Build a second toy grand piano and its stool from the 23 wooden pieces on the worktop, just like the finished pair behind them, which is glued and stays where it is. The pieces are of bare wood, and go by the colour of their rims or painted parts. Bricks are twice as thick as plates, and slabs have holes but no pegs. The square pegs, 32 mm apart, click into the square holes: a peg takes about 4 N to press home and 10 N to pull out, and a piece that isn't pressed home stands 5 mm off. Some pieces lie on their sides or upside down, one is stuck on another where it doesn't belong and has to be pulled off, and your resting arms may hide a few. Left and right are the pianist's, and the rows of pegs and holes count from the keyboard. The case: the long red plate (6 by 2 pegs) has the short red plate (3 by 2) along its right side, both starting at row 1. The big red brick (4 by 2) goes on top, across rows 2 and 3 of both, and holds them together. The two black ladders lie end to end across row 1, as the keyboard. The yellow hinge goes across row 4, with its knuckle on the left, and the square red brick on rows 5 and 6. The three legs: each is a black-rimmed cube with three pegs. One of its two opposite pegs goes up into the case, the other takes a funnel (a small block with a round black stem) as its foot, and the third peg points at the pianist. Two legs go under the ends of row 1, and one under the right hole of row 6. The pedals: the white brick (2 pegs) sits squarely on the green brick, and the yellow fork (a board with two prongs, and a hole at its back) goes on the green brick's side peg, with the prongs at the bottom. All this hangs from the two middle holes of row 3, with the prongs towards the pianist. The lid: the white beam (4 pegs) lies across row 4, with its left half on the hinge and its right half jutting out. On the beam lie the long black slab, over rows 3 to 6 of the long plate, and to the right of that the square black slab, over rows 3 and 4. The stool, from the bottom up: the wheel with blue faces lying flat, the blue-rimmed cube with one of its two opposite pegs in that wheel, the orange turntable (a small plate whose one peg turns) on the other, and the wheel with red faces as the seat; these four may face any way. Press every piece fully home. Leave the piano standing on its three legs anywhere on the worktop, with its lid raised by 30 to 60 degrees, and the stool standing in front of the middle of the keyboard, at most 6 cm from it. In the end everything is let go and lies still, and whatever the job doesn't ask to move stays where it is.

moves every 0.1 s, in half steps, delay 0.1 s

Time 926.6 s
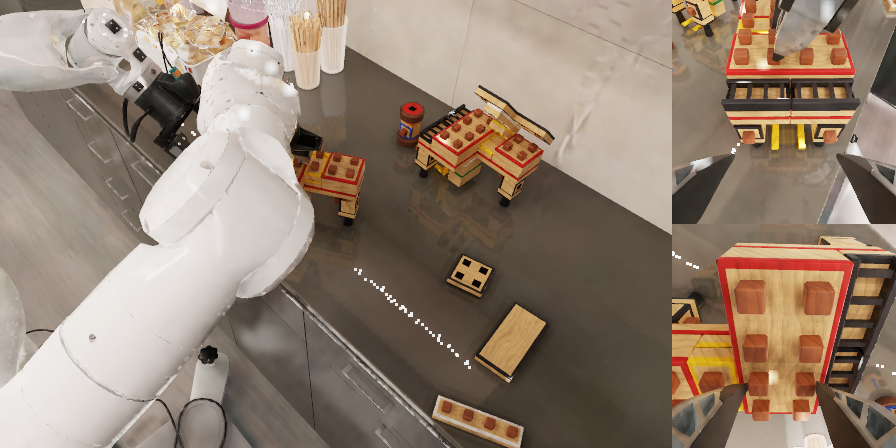C551 R479669421511590542404499527045e478584318 L451671425568571480472500404074e331618412

R495518490496500501490
R495520490494500500490
R493524489493498502490
R494526487493498502490
R494528487493498502490
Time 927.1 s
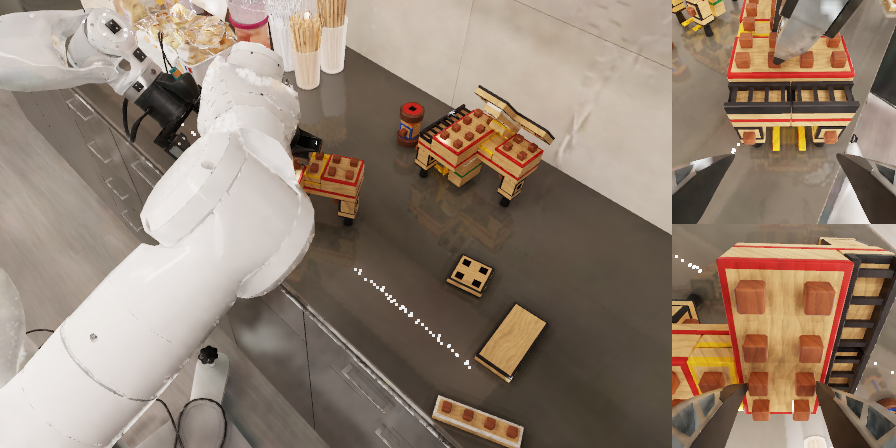C551 R478670420511591541404499527045e478585319 L451671425568571480472500404074e331618412

R496524488
R496522488
R498514493498500499490
R501508498
R501504498500500500490
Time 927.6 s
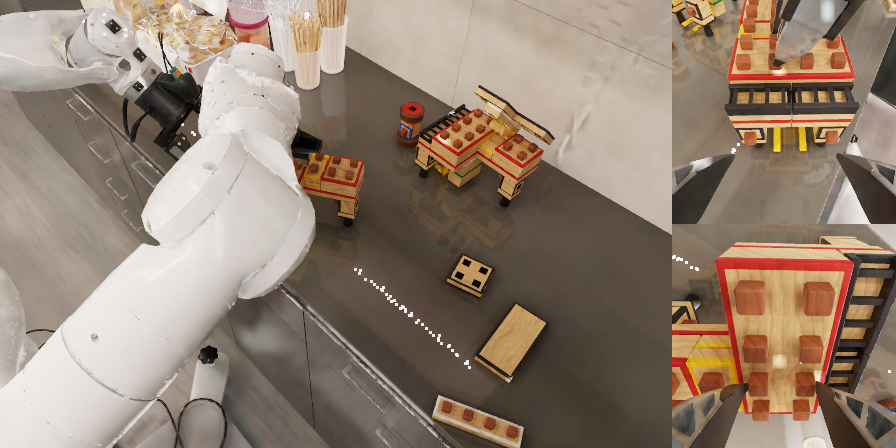C551 R478670420510590541404499527045e478585319 L451671425568571480472500404074e331618412

R502498501501502498490
hold
hold
hold
hold
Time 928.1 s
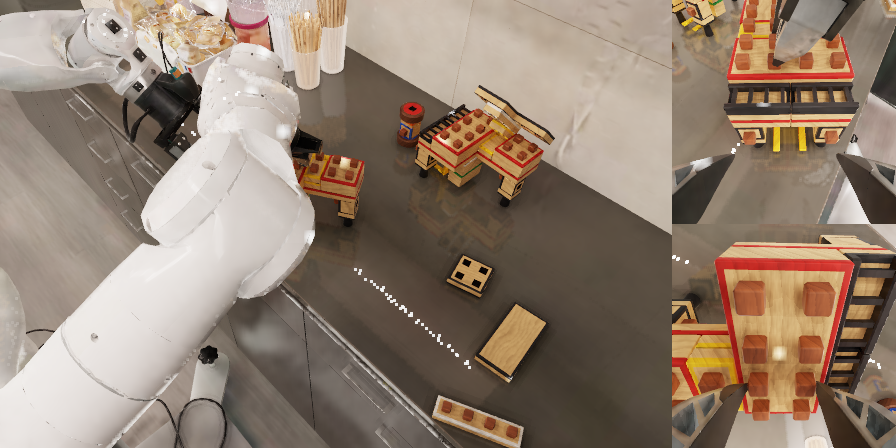C551 R478670421511590541404499528045e478585319 L451671425568571480472500404074e331618412

hold
hold
R502500501500500500514
R502500501500500500514
R502500501500500500511
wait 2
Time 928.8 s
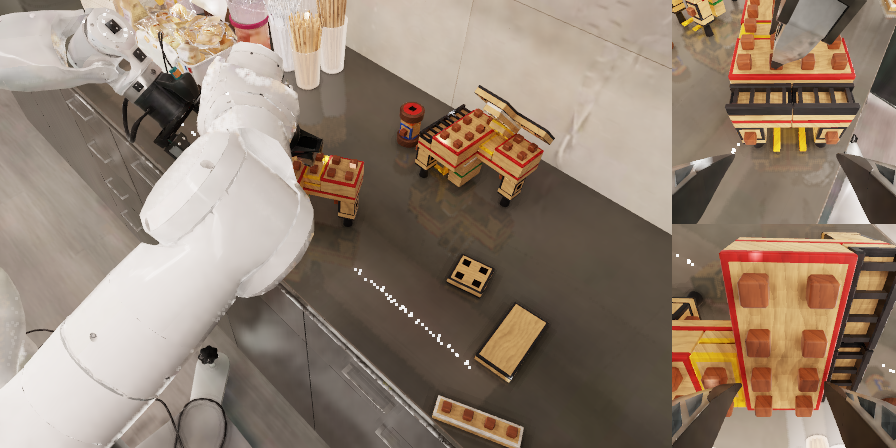C551 R479670421512590542404500528057e478584318 L451671425568571480472500404074e331618412

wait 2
R494478492
R493454483
R493438483
R493438483
R495464490
R498486499
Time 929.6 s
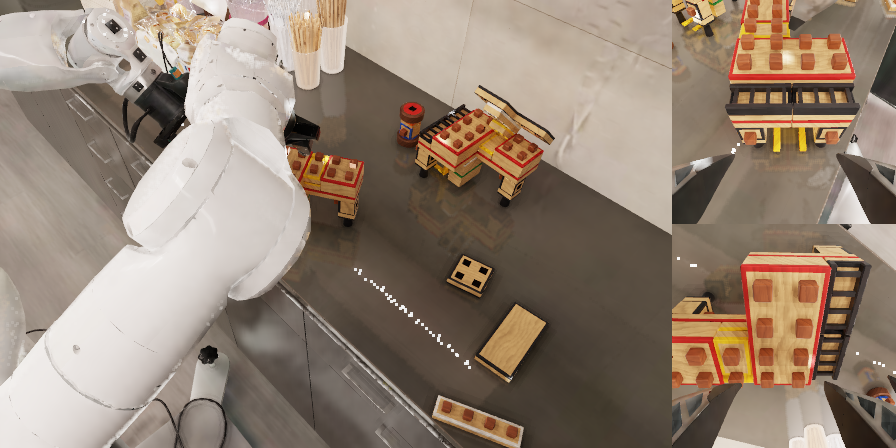C551 R478659417511590541404499528057e477579314 L451671425568571480472500404074e331618412

hold
hold
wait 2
L493508525500486506470
L487514548500472513470
L485512560500466513483
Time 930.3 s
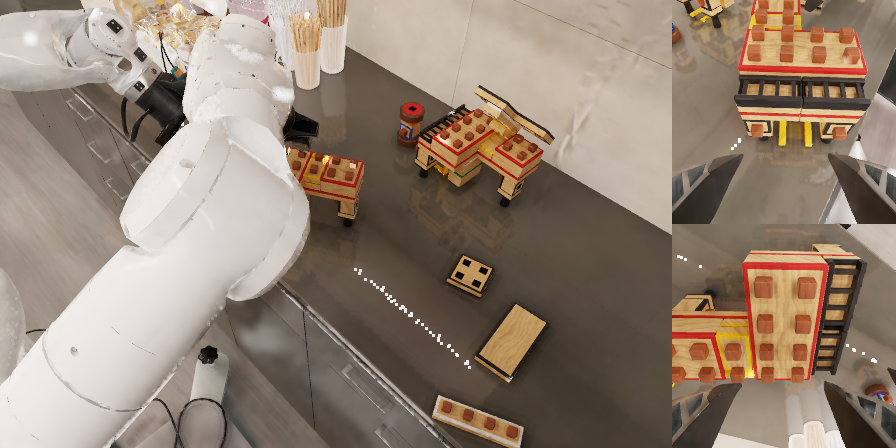C551 R478658417511590541404499528057e477578314 L450672429566573485479498402054e331618412

L484510562500464511500
L484512562501464509500
L484514562501464509500
L483516562502462507500
L485514560501462504500
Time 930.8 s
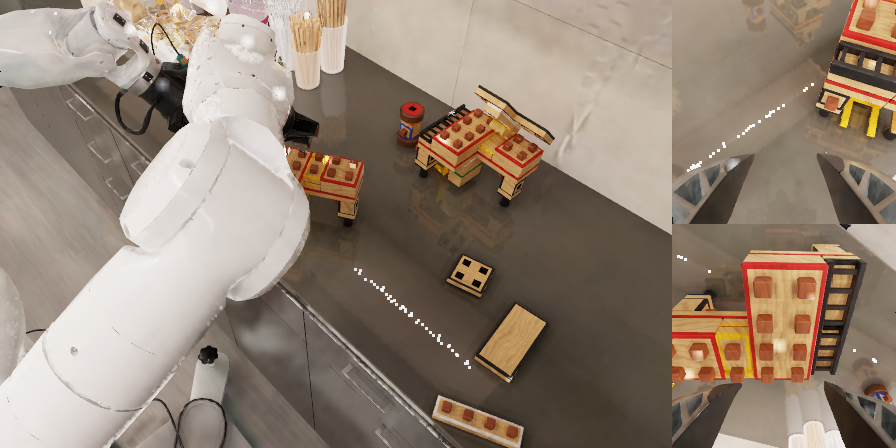C551 R478658417511590541404499528057e477578314 L445676446560579507514499401045e332618413

L483516560501462504500
L484514562504462501500
L483516560504462499500
L483516560503462499500
L485516560503462497500
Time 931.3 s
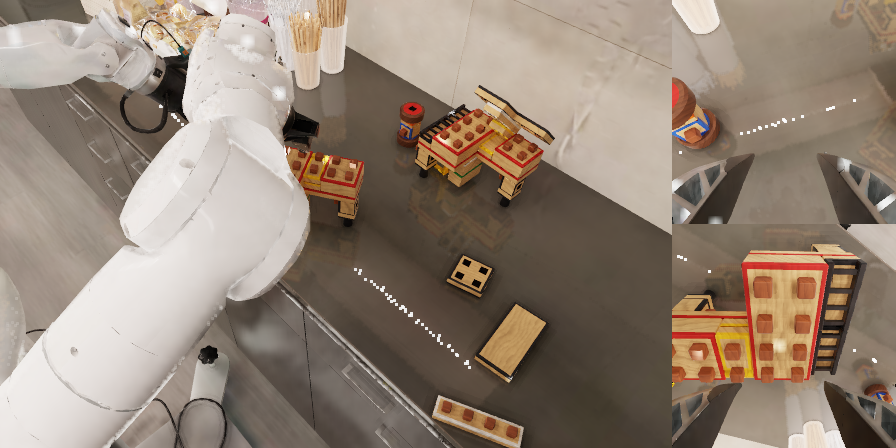C551 R478658417511590541404499528057e477578314 L441680462552580530548501412045e333619413

L484514562506462494500
L491510533503480497500
L490510528503484497500
L489512537504478495500
L487514536504478495500
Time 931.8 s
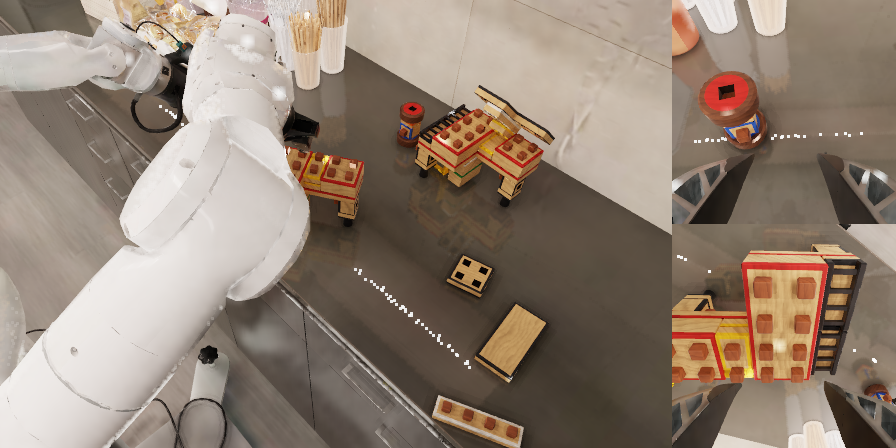C551 R478658417511590541404499528057e477578314 L438682475546576546569502428045e335621414

L493508519501488498500
L495508515501490498500
L495506520503488497500
L493510519503488497500
L495508515501490496500
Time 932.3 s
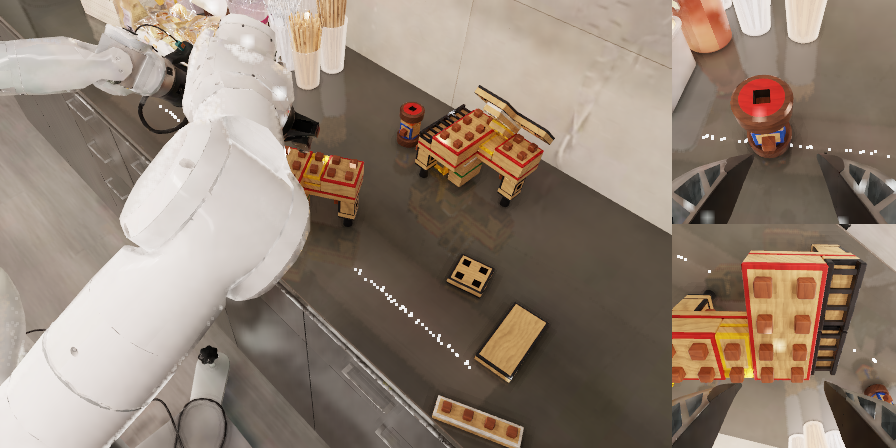C551 R478658417511590541404499528057e477578314 L436683481542573554578501437045e336622415

L493508513501492498500
L493506513501492498500
L495506513501492498500
L496506511503494499500
L496506505
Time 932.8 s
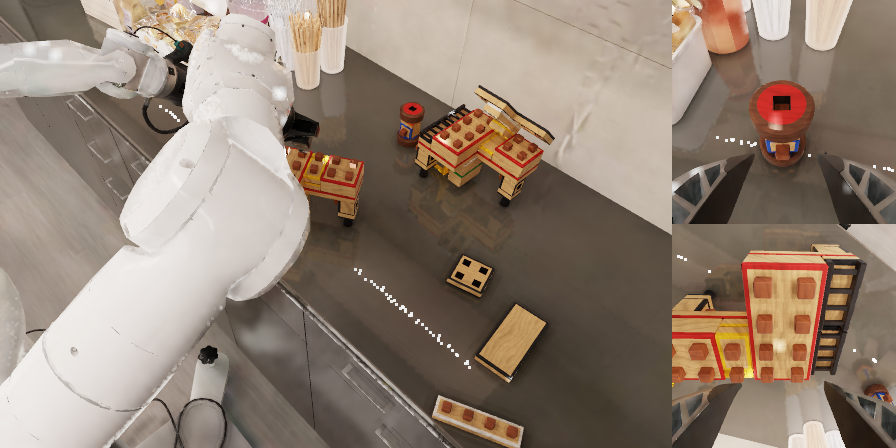C551 R478658417511590541404499528057e477578314 L435684485540571558582500443045e337622415

L497506501
hold
hold
L506518508
L510532514
L508536513
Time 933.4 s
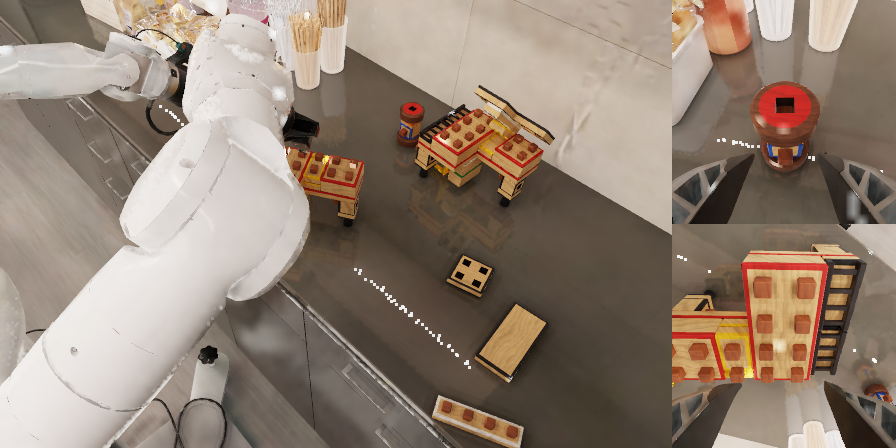C551 R478658417511590541404499528057e477578314 L436687486540570559583500444045e339623415

L506524513
L505520510
L506516508
L504516508
L504514508
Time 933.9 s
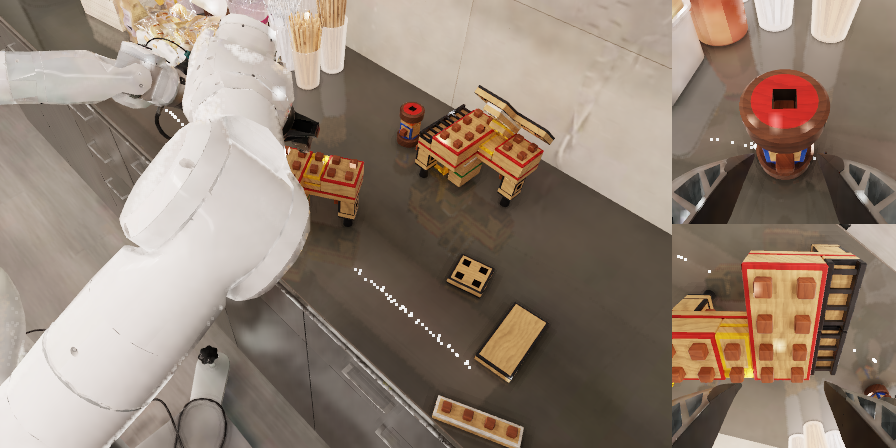C551 R478658417511590541404499528057e477578314 L438692489540571559583500444045e342625416

L502514505
L502514505
L502512505
L501508503500498500460
L500504500500498500460
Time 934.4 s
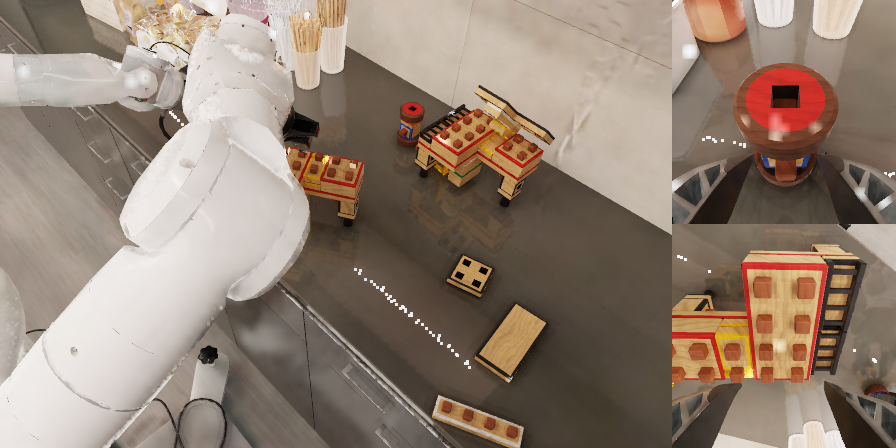C551 R478658417511590541404499528057e477578314 L439695490540570559583500444038e344626417

L500502500498500499470
L500502500498500499470
L498502499500500500470
hold
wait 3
R518508485499502502518 L500482500499502502490
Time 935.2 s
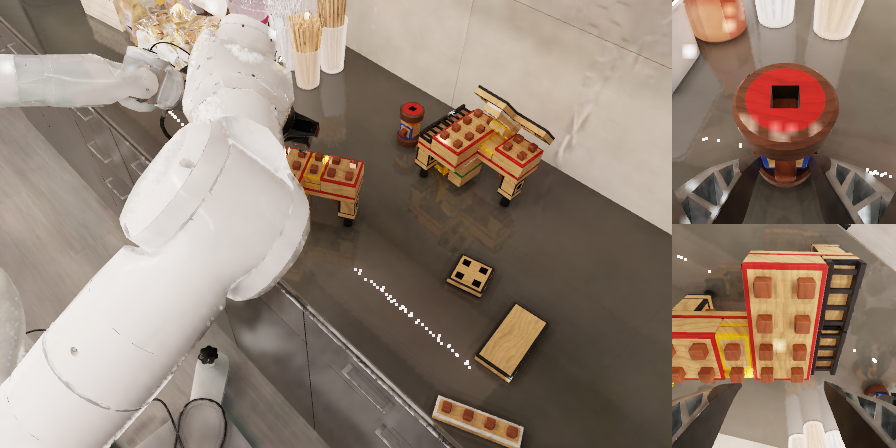C551 R478658417511590541404499528057e478578313 L439695490540570559583500444031e344626417

R538514469497504501518 L501460498499504502490
R556518460497508501509 L505454485497512503490
R557522459497508503500 L511460470496522505490
R552520461497508503500 L511470468496522505490
R553522459497506503500 L509478467496520505490
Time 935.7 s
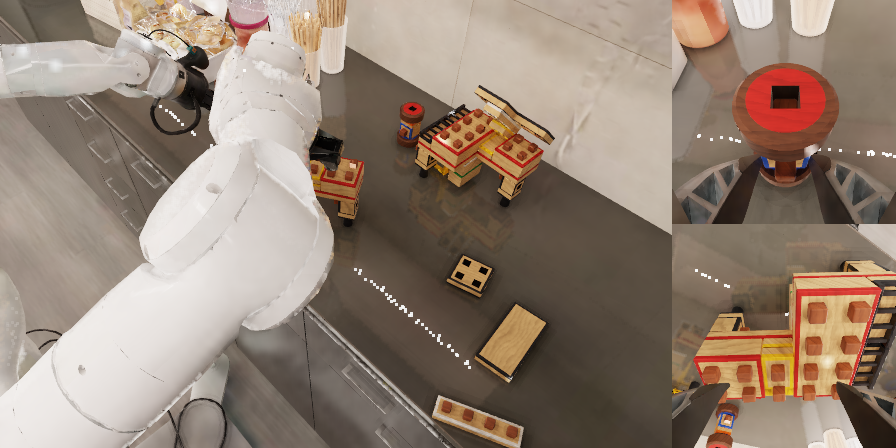C551 R488661409512591539405499532074e482579308 L439689485542575551576502435031e342623416

R553524457497506503500 L510484465497522503490
R558526455495508502500 L511486463497522503490
R535518472497506501500 L506490477499512504490
R538516471497506501500 L509492475499514502490
R549520462497506503500 L510492465499520502490
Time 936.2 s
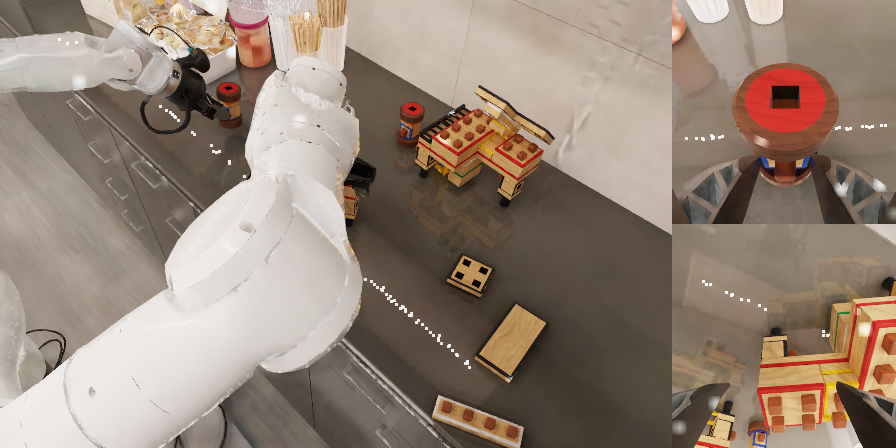C551 R500665400513592536407498537074e488580301 L441688476547579541563502423031e339622416

R560524455497508503500 L509492463497522503490
R538516471497506501500 L508492477499514502490
R538516471497506501500 L507492479500514500490
R551518463497506501500 L508492465498522499490
R563524454497510501500 L510492461498524499490
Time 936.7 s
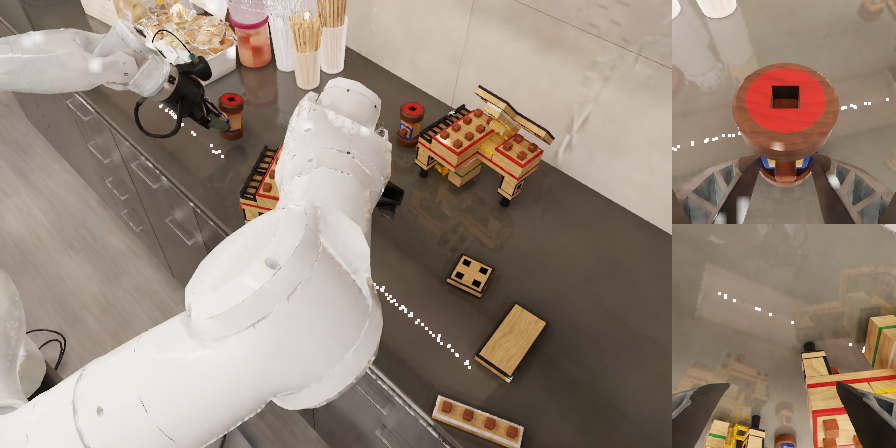C551 R511669392513593534409498541074e491583296 L443688467551581530549501413031e338621415

R540516472499506502500 L506492477500514500490
R538516471497506501500 L506492477500514500490
R549518462497508503500e505502487 L509492467498520499490
R561524454497508503500e505504485 L510492461499522497490
R545514469498506499500 L506492477501514498490
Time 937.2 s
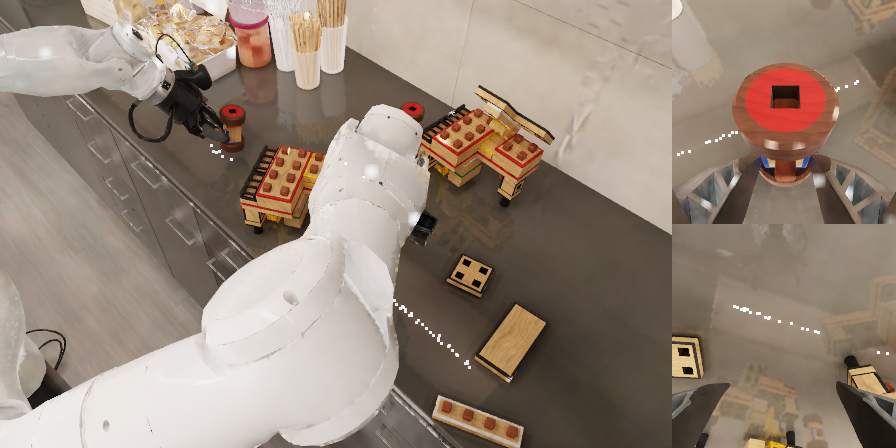C551 R523674383513594531411497546074e494585291 L444687458555582518532499405031e336620415

R542512470498506499500 L506494477501514498490
R551516465497508501500 L510492465501522496490
R563524454497510501500 L510492459499524496490
R538516469497506501500 L506492477499514497490
R538516469497506501500e501500498 L508494477501514496490
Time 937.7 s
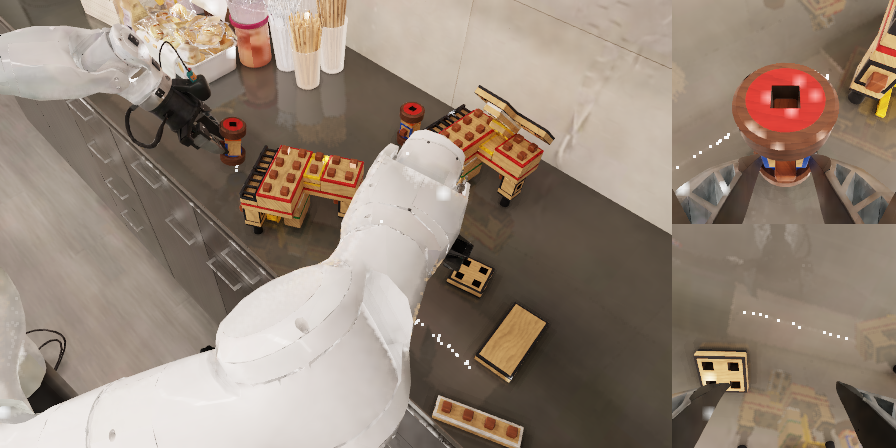C551 R534677374515595528414498551074e496587288 L445687449558581508516498401031e334620414

R549518462497508501500e501502498 L509492467502520494490
R565520453496510499500 L510494459499524496490
R540514470497506501500 L508492477499514496490
R539518467497506501500 L508492477500514494490
R551518463497506501500 L510492465501520492490
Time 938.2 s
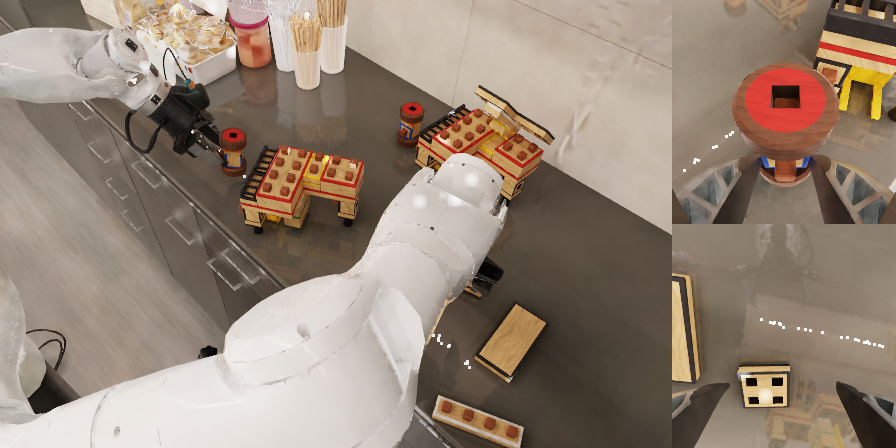C551 R545681366515595526417499555074e497589287 L447687441562579498500497400031e334620414

R562524452497510501500e504512506 L508496460500522494490
R541516468500508500500e499500510 L507496475501514496490
R542514466496506499500 L507496475502514494490
R548514466498506499500 L508496467501520490490
R552520461497508501500 L506500466501518492490
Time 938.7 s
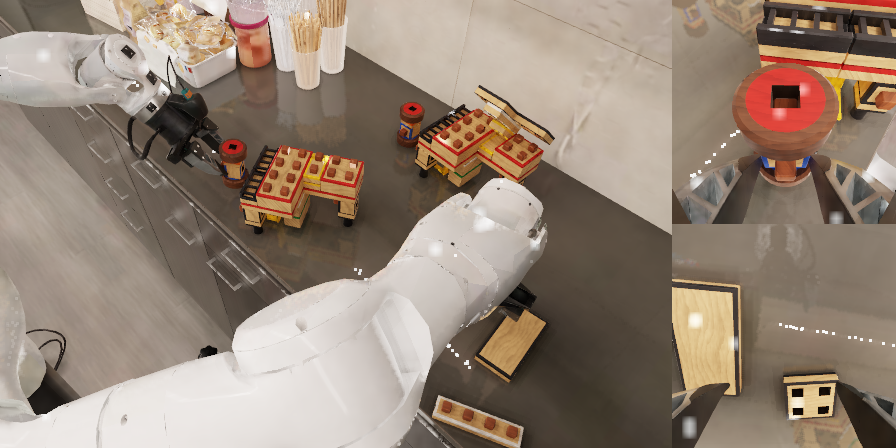C551 R556685358516596523420499560074e497591288 L449686432565575487483498401031e333620413

R542516466497506501500 L505500474502514494490
R535512472498506499500 L505504480502512494490
R527512478e498504516 L505510487499508496490
R523512478e495502520 L503510491499506497490
R522506480496502499500 L505506493501506496490
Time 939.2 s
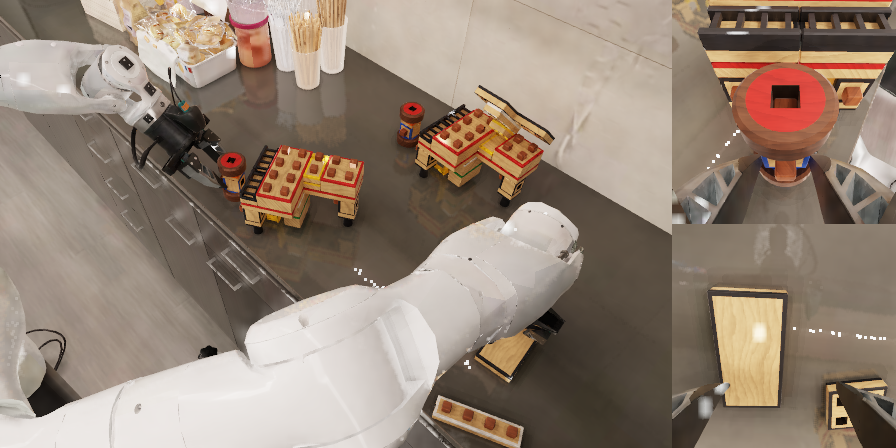C551 R564688352516596522422498563074e498595290 L449688426566572480472499404031e333620413

R520504486 L504506495501506496490
R515506488498502499500 L502506494
R513508488 L504504495501504498490
R513506488498502499500 L505504493
R513506488 L504504495501504498490
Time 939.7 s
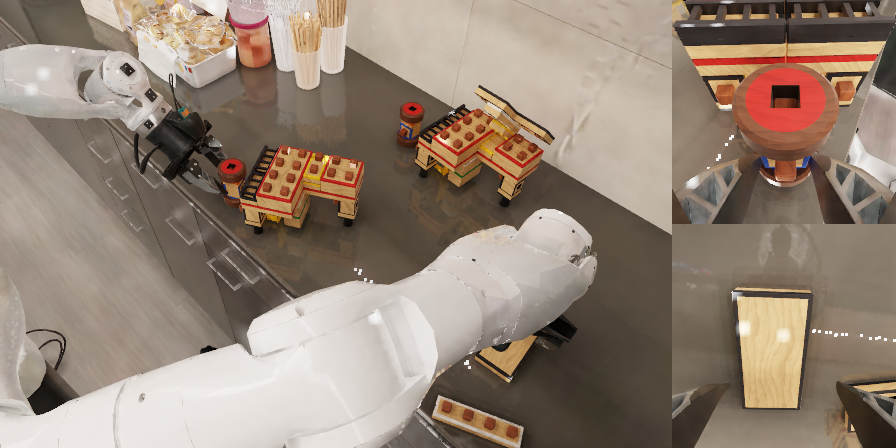C551 R568689349517596520423500564074e498596291 L449690424567571477469499405031e334621413

R507504492e497500514 L503500497
R504504495e495496513
R504500495 L504498501
R503500497 L504498501
L504496501
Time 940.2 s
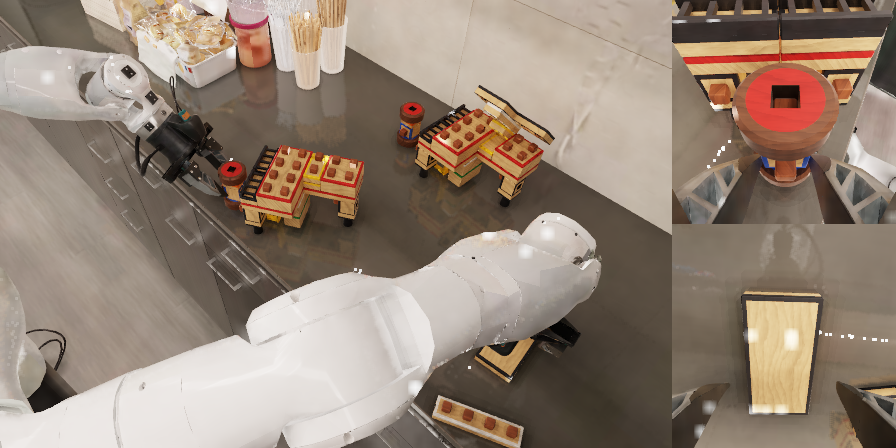C551 R569690348517597520424500564074e498597293 L450691424567571476467499406031e334621414

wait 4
L502512501
L500528500
L496530499
L496518499
L498506499
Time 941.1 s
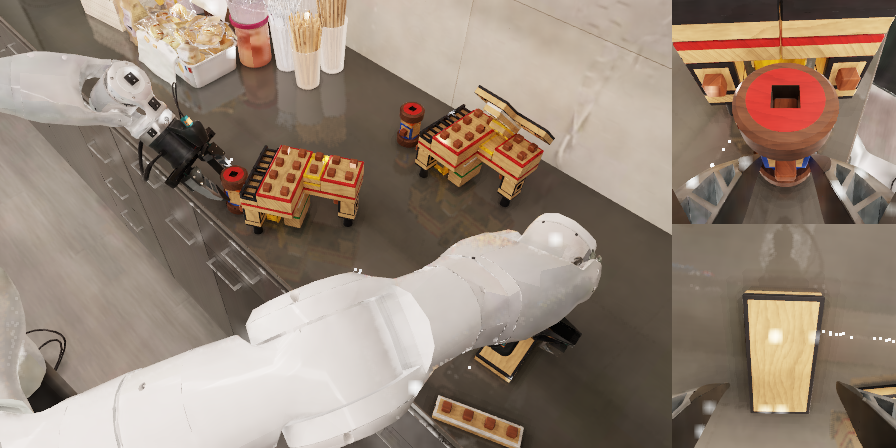C551 R570690348517597520424500564074e498597293 L450694424567570477467500406031e335622414

L498506499
L498506499500498500514
L498506499500498500514
L497504497499500502511
L498502499
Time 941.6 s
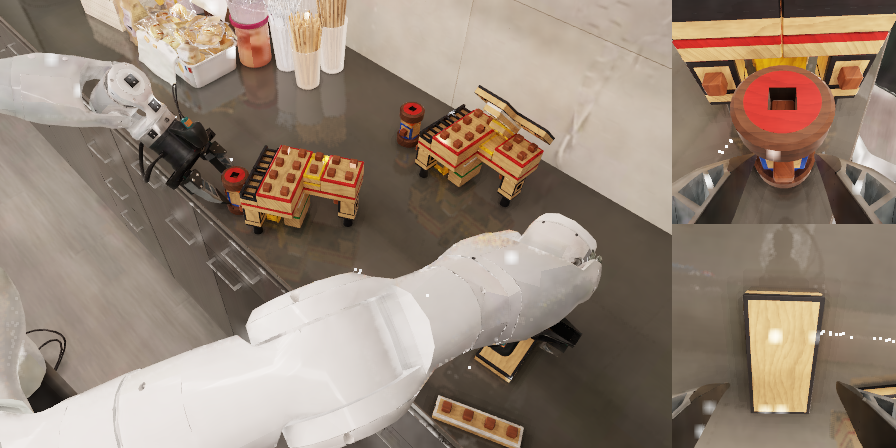C551 R570690348517597520424500564074e498597293 L450695424567570477467500405042e335622414

hold
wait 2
L487480506
L473458510
L470446513
L473446512
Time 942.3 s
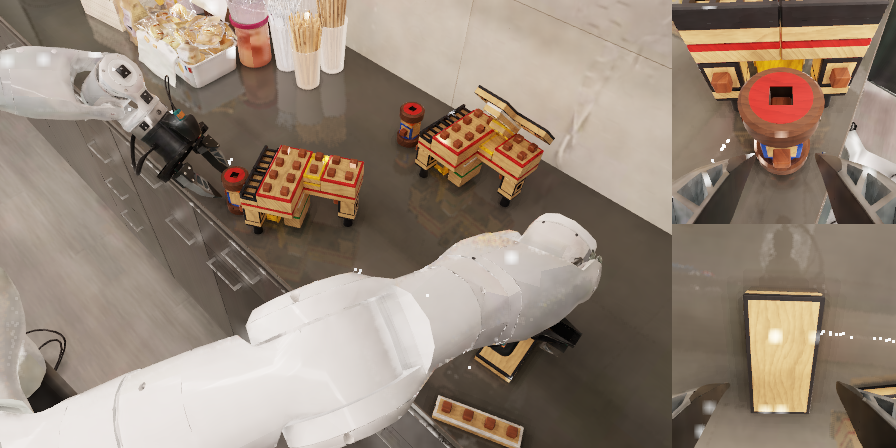C551 R570690348517597520424500564074e498597293 L446690425567571477467500405043e332621413

L485468507
L497490503
L499500497
hold
hold
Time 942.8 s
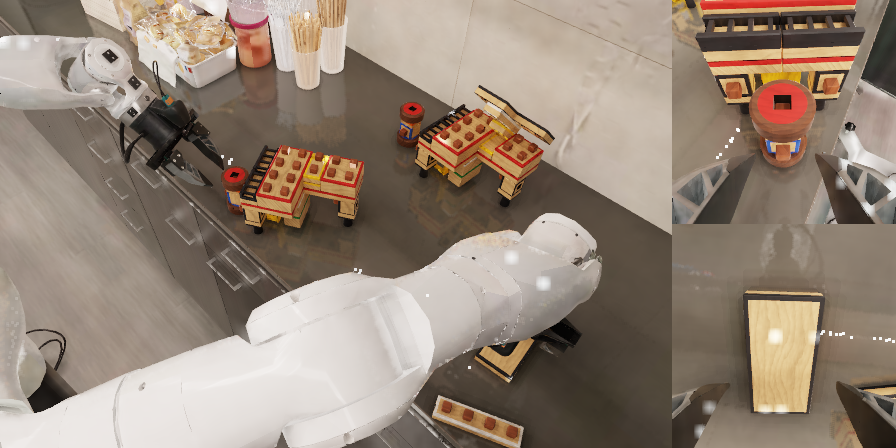C551 R570690348517597520424500564074e498597293 L444685426567571477467500405043e329619411

hold
R503518503
R504534506
R502536507
R501524509
R503518510
R501516509
